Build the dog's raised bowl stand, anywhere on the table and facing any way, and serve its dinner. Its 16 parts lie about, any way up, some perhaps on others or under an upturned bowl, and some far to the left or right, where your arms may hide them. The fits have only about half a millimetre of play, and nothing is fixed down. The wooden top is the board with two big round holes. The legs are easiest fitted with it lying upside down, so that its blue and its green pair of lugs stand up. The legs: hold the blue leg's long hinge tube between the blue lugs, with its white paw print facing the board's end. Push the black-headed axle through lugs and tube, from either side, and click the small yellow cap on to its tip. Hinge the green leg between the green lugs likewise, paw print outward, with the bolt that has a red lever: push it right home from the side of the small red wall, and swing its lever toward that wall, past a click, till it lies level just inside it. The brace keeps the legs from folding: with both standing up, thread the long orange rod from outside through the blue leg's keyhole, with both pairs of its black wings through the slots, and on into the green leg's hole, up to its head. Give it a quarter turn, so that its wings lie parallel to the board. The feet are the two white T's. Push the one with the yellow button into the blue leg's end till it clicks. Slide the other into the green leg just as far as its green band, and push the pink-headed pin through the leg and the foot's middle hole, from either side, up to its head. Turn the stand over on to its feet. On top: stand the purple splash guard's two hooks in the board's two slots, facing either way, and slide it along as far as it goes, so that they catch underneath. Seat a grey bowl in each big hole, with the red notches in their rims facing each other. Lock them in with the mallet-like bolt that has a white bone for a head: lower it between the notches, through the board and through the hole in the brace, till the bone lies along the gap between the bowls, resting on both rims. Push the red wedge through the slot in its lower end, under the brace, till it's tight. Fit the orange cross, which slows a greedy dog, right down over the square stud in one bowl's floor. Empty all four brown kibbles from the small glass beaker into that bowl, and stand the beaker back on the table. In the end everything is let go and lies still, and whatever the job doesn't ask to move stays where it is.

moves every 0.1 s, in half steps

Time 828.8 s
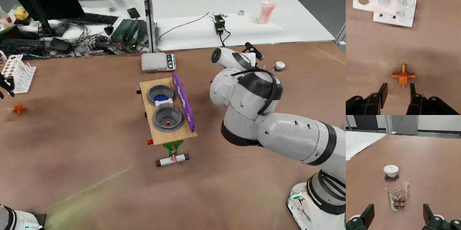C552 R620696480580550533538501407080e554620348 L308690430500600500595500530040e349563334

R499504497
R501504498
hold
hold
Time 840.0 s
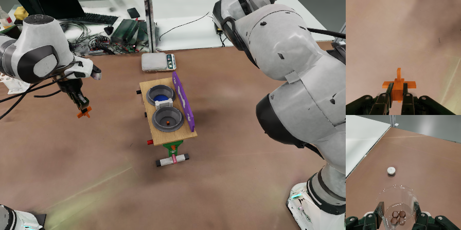C552 R600624456559576528547497412052e567576318 L416663385499600499573500431018e371547285

L574458486499518502490
L585456487499520502490
L570462491499516502490
L575464492499516502490
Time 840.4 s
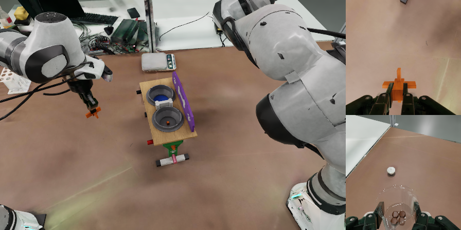C552 R600624456559576528546497412052e567576318 L427659382498600500565501424018e371547284

L581468494496518502490
L592468491496520502490
L576472497496516502490
L578472499496516502490
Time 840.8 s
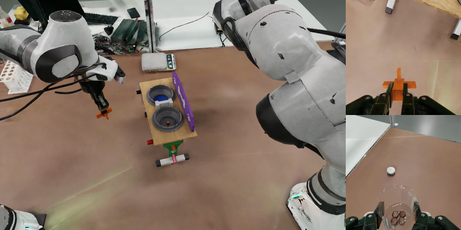C552 R600625456559576528546496411052e567576318 L438656379499600500557501418018e373547286

L579472500496516502490
L590468497496518502490
L574472501498514503490
L577472503497516505490
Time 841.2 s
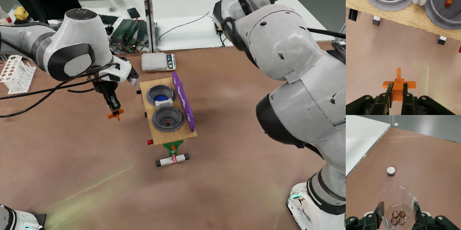C552 R600625456559576528546496411052e567576318 L450654376500600499550499414018e375547290

L579472507498516506490
L588470508500518507490
L572474511500514507490
L576476512500512507490
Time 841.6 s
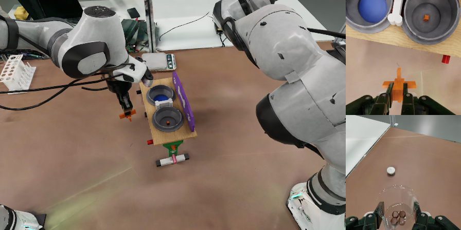C552 R600625456559576528546496411052e567576318 L460653374500600499542499409018e377548295

L579478514501512506490
L591476515503512507490
L574478515503508507490
L578480516501506506490
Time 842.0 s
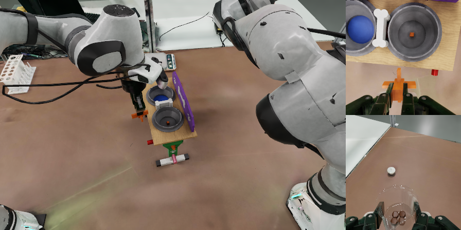C552 R600624457559576528547497412052e567576318 L473651373500600498533499406018e381550302

L583482519501506506490
L592482520503508507490
L575482521503504507490
L578494520503504507490
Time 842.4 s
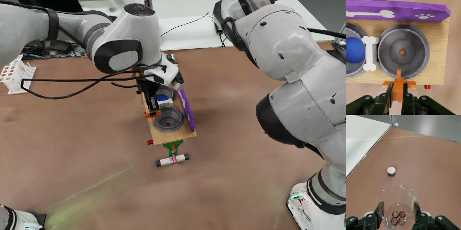C552 R600624457559576528547497412052e567576318 L483651373500600498527499404018e385552309

L574502522503504507490
L571506523503504507490
L568506521503502507490
L549502523504500505490
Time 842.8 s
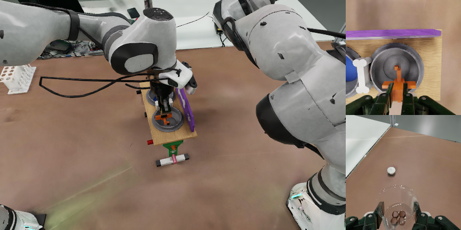C552 R600624457559576528546497411052e567576318 L494654372499600498521498402018e391556316

L529506524504496505490
L514508526504494505490
L505508525506494506490
L504506527507494504490
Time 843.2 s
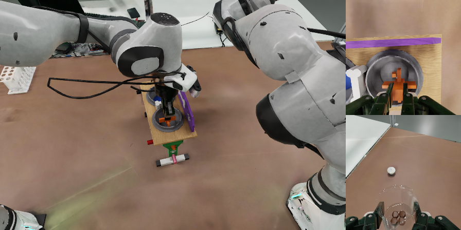C552 R600624457559576528546497411052e567576318 L496657372498600496520496402018e393558319

L505504525507492504490
L507506526508492503490
L507506526508492503490
L507508526509494501490
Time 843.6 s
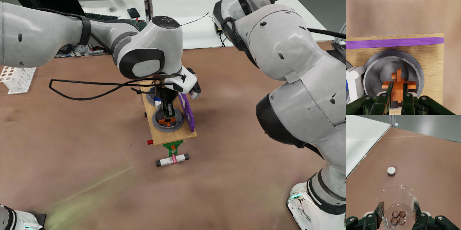C552 R600625457559576528546497411052e567576318 L496660372498600495520496402018e394559320

L507502526511494502490
L505498525511494502490
L503494524509494504490
L502492523509492504490
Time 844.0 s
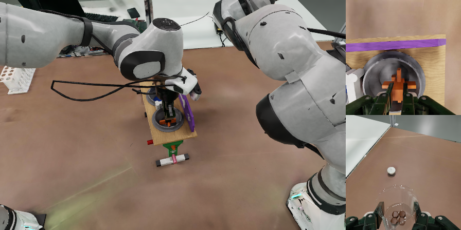C552 R600625457559576528546497411052e567576318 L496661372498600495520496402018e394559321

L502492523509492504490
L502492523508492503490
L504492519506494502490
L504492515
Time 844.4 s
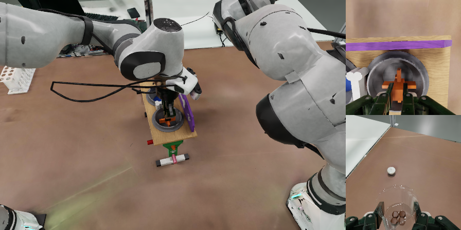C552 R600625457559576528546497411052e567576318 L496660374497600499522499402018e394559321

L505494511
L503498507
hold
hold
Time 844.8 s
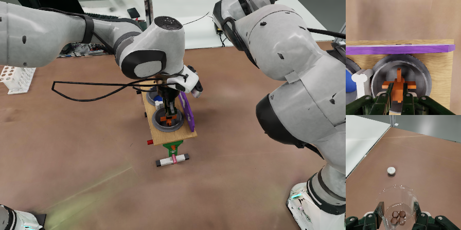C552 R600624457559576528546497411052e567576318 L497660375497600500523500403018e395560321

hold
L497498498
L497496498
L498496499
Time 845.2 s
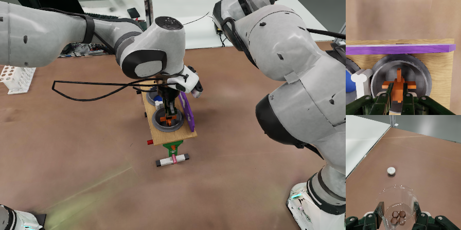C552 R600624457559576528546497411052e567576318 L497660375497600499523500403018e395560322

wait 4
L497506498
L497512498503500499490
L497512498
L497518498504500498490
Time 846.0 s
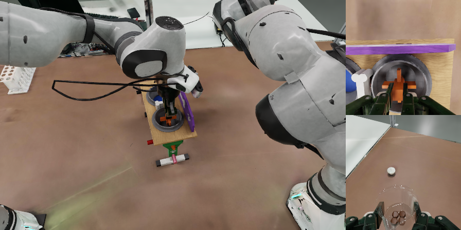C552 R600624457559576528546497411052e567576318 L497660375496600499523500403018e395560322

L496522495
L497522498
L497518498
L498514499
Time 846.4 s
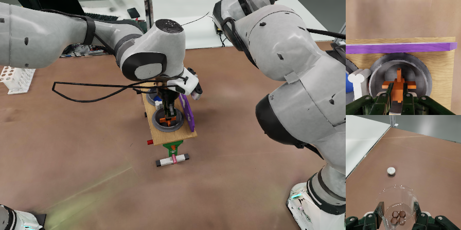C552 R600624457559576528546497411052e567576318 L496661375496600499522500403018e395560322

L500512500
L500510500
L500510500
L498508499
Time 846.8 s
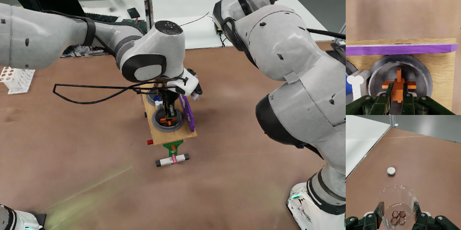C552 R600624457559576528546497411052e567576318 L497662375497600500523501403018e395560322

L496504499
L496500499
L496496499
L496494499
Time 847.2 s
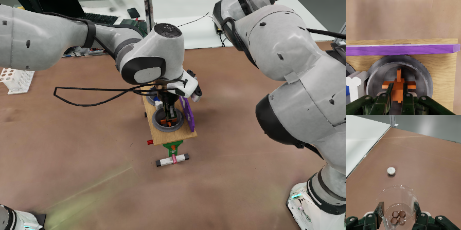C552 R600624457559576528546497411052e567576318 L497664375498600500523501403018e395560322

L496494499
L496494499
L496496499
L496498499
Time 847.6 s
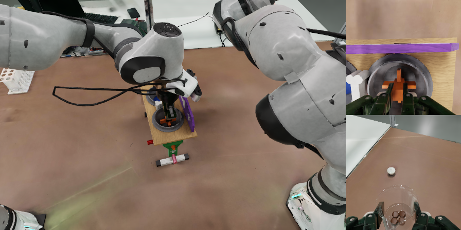C552 R600624457559576528546497411052e567576318 L496663375498600501523502403018e394560321

hold
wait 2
L502504501
L503506502499500497490
L503510502
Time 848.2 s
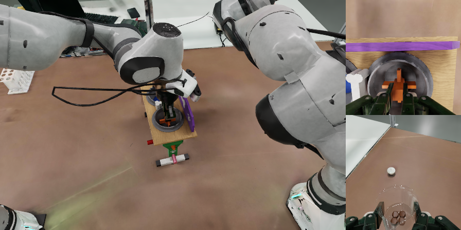C552 R600624457559576528546497411052e567576318 L496663375498600501523502403018e394559321

L503512502
L502512501
L503512499
L503512499
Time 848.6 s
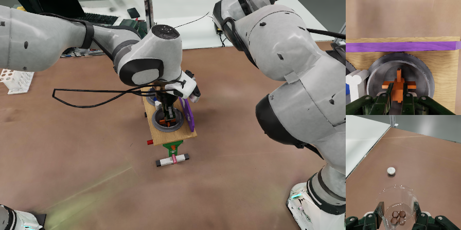C552 R600624457559576528546497411052e567576318 L496664375498600501523502403018e394559321

L503514499
L503510499
L504508501
L504506501
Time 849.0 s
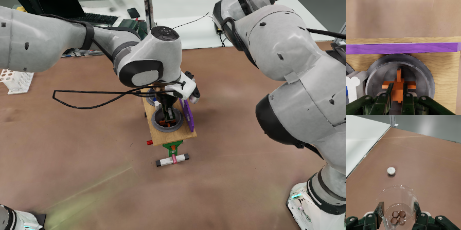C552 R600624457559576528546497411052e567576318 L496665375499600501523502403018e394559321

L503506502
L503506502
L503506502
L504506501
L504506501
L504506501
L504504501
L504502501
L504500501
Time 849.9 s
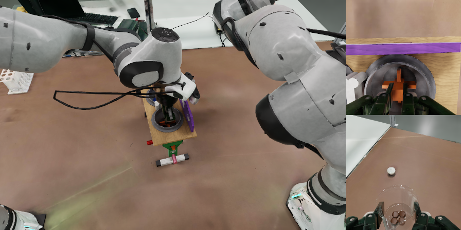C552 R600624457559576528546497411052e567576318 L496666375498600501523501403018e394560322

L503498502
L503496502
L503496502
L503496502
L503496502
L503496502
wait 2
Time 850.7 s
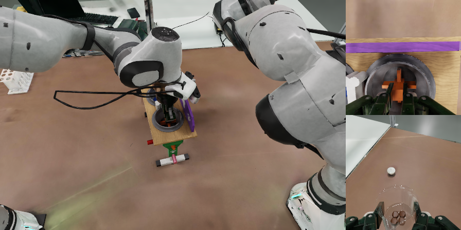C552 R600624457559576528546497411052e567576318 L496666375499600501523501403018e394560322

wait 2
L501506498
L500510500498500503490
L501514498
L499516497
L499512497
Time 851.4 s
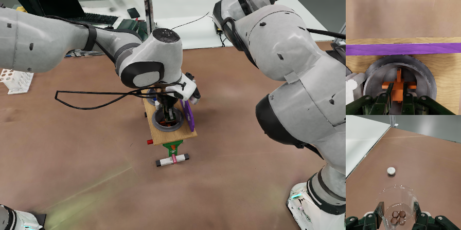C552 R600624457559576528546497411052e567576318 L496667375498600501523501403018e395560323

L499508497
L499508494
L499508494
L499508494
L499508494
L499508494
L498508496
L499504497
L500500500500500500490
L500500500500500500518
L500500500500500500518
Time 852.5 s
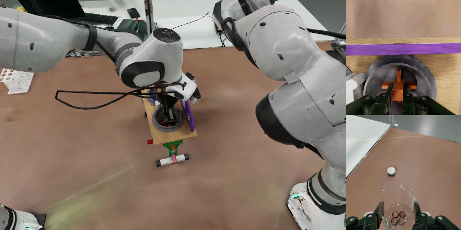C552 R600624457559576528546497411052e567576318 L496667375498600501523501403018e395561323

L500500500500500500518
L500498500500500500511
L500494500
L500492500
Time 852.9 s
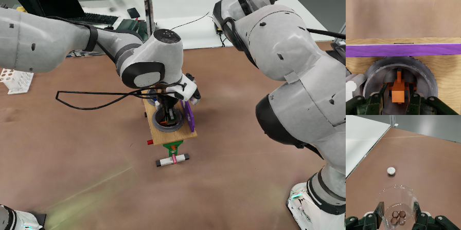C552 R600624457559576528546497411052e567576318 L496668375498600500523501403036e395561323

L500492500
L500494500
L498494499
L498496499
L496496499
L496496499
L496496499
R479504481499500502490 L496472499
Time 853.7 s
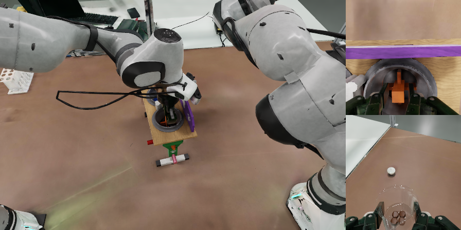C552 R600624456559576528546497411052e567576317 L497667375498600500523501403036e395561323

R457506464498500503490 L496446499
R435508445497498505490 L486426500
R424508430496500507490 L478414500
R423506425496500507490 L472414496
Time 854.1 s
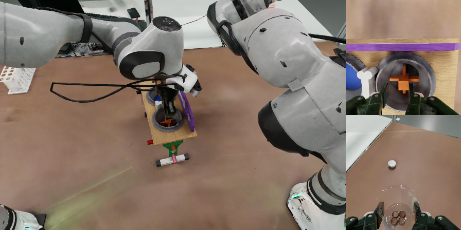C552 R591626450556578528549496413052e567576313 L495658377497600503525504403036e394559320

R446504440497502505490 L474436495
R449504442497502505490 L454456501495504497500
R448504441497504508490 L437472504494504498500
R439506436496504509490 L418482508492504497500
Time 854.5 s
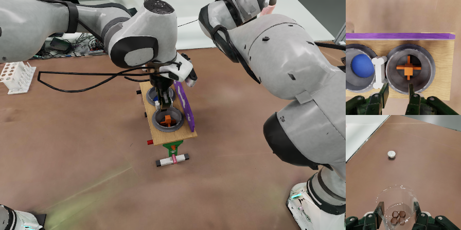C552 R581626442553581527550496414052e567575307 L491649379497600503525504403036e390556316

R452502446497504508490e497510465 L426492504494504498500
R448502444496504507490e497510462 L420494502497504498500
R446502440496504507490 L415496501
R438502435496502507490 L408498501497504498500
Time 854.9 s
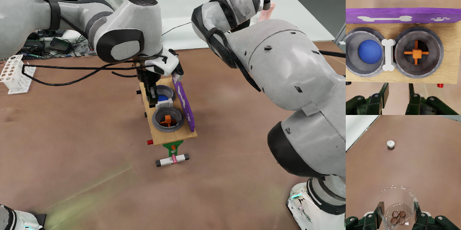C552 R573627435548584525551496414052e568576302 L480647381497600502525503403036e386553311

R449500447498502506490 L424500503498504496500
R445498445498502506490 L422502506498504496500
R443498441497504508490 L421504508499504494500
R436500434494504508490 L412506509499504494500
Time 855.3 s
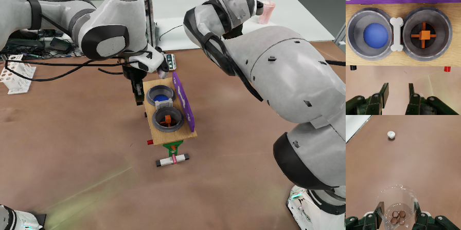C552 R564628427545586524553497415052e569576297 L470646383496600501525502403036e382550306

R449498447496504507490 L428506507499504494500
R444496446496502507490 L425506508499504494500
R439494443494502508490 L423508507500504493500
R431494438493502510490 L415508509500504493500
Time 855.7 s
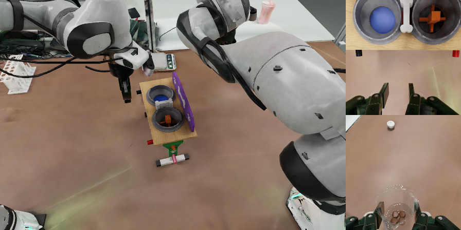C552 R555629419541589522554497416052e570576293 L459646385496600501525502403036e379549301

R443492448494504508490e502506482 L429508506500504493500
R440492446494504508490e502504482 L425508508502504494500
R437492444493504510490 L423508507502504494500
R431492438493502510490 L417508510502504494500
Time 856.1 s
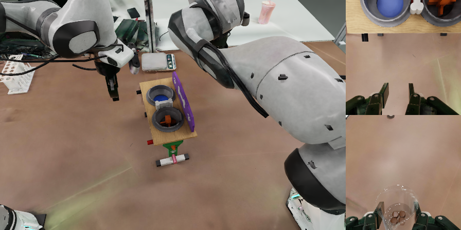C552 R546630411535591520555497417052e571576290 L448646388496600501525502403036e376548296

R443492448496502507490 L431508507500504493500
R441492444496502507490 L428508507500504493500
R438494442494502508490 L425508508500504493500
R429496436492502512490 L418508511502504494500
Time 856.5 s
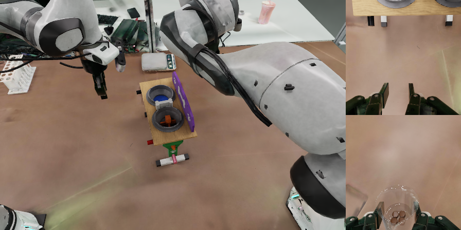C552 R538630405532593519557497418052e572576287 L439646390496600500524501403036e374547293

R443494448494504508490 L433508506502504494500
R441494444494504508490e501502491 L442508505502502494500
R436496441492504509490 L450508503502504494500
R428498435492502509490 L450508503502504494500
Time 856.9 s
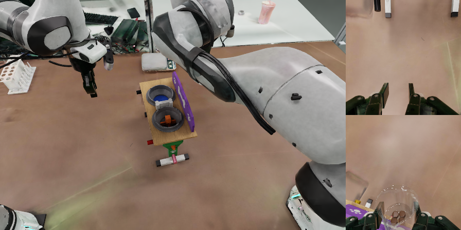C552 R528630396525595516558498418052e574576285 L429646392495600501525502403036e372547290

R443498448494502506490 L460508502500504493500
R440500446494502506490 L474508500500504493500
R435502443493504507490 L486508496502504494500
R426504434492504509490 L494510494502504494500
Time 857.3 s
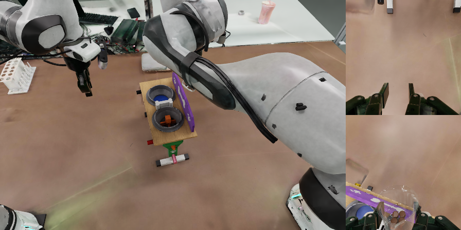C552 R519631389521597514559499419052e574576283 L425646393496600500525501403036e371547289

R442502447494504506490 L497510493502504494500
R439502443494502506490 L494508494501504496500
R436504441493502507490 L495504497
R429506434490502508490
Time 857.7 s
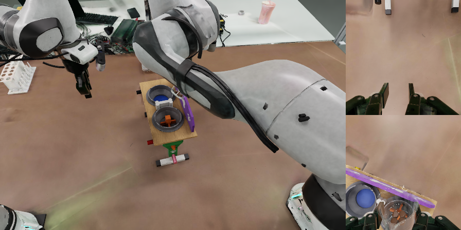C552 R510632381516598512560500420052e575577282 L424647392498600501523501403036e371547288

R443504445492502504490
R441508444492502504490e492508502
R438512442492504504490
R430516435491504506490
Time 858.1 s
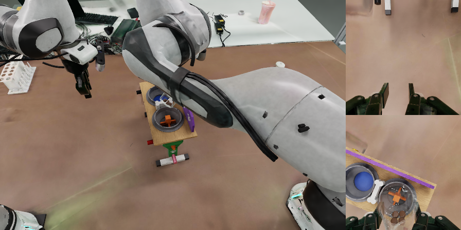C552 R501634373511599509561500421052e574577281 L424647392498600501523501403036e371547287

R445512449495504504490
R450528452496504502490
R454538457496502502490
R456544461
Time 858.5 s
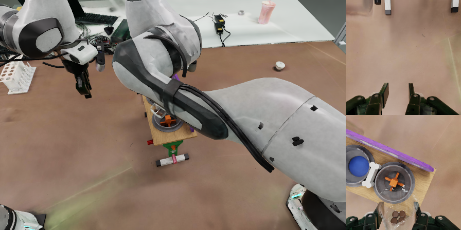C552 R494637367509599507561500421052e574579280 L424647392498600501523501403036e371547287

R457542467498504503490
R467530478
R477528487
R486528496
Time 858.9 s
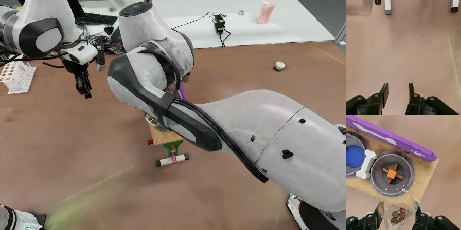C552 R490643363508599506562500422052e572581279 L424647392498600501523501403036e371547287

R491528499
R494530501
R496528499
R496528499
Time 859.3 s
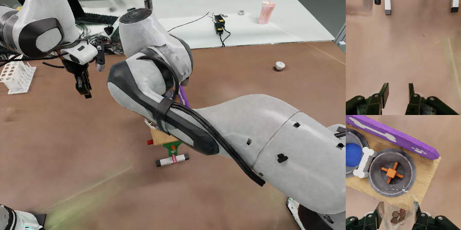C552 R489647362508600506562500421052e572582278 L424647392498600501523501403036e371547287

R496526499499504502490
R496526499
R497520501
R497514501
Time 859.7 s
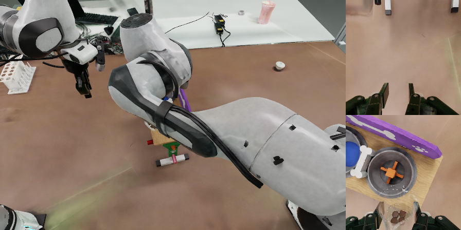C552 R489649362508600506561500421052e571582278 L424647392498600501523502403036e371547287

R497510501
R496508499
R496508499
R497508498
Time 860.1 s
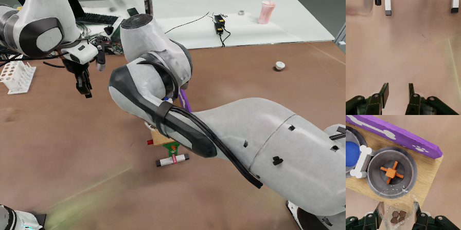C552 R489650362508600506561500421052e571583278 L425647392498600501523501403036e371547287

R498506499
R498504499
hold
hold
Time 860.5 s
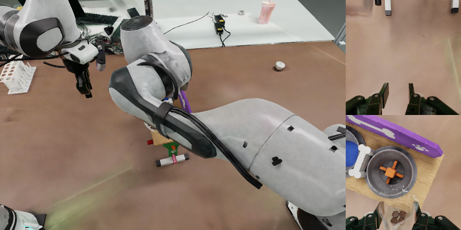C552 R489650362508600505561500421052e571583278 L425647392498600501523501403036e371547288

hold
hold
R499500502494500508490
R499502502489500517490
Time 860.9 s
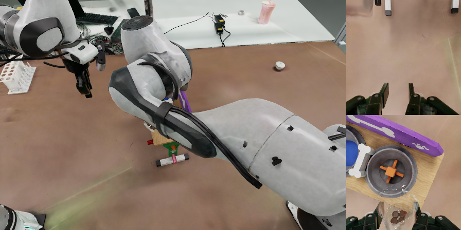C552 R488651362506600505560500420052e571582278 L425647392498600501523501403036e371547288

R502504501480500527490
R508502498471498536490
R512500493465494542490
R514496486460492546490
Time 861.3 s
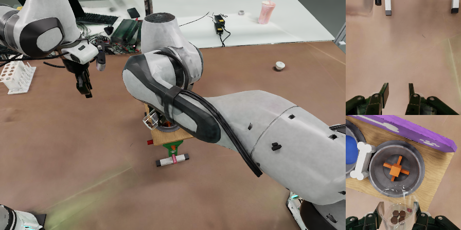C552 R487653366490599496557502418052e573580279 L425647392498600501523501403036e371547288

R516496479459490547490
R515496474458490549490
R515496474458490549490
R513498473458490549490
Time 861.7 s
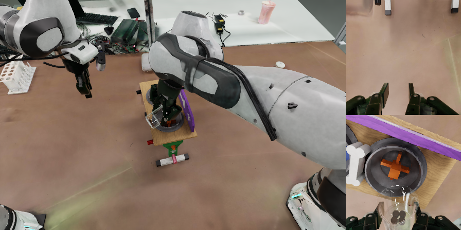C552 R489654366469593480557501418052e578572284 L425647392498600501523501403036e371547288

R512492474460490550490
R510484478459490552490
R506480480465490546490
R504478483469492539490
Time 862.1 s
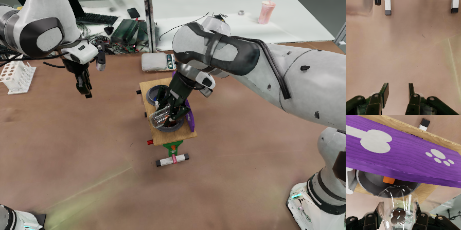C552 R491655367451581466557500418052e583565291 L425647392498600501523501403036e371547288

R498478482472490534490
R494478479475490534490
R494478479476490532490
R497478479476490532490
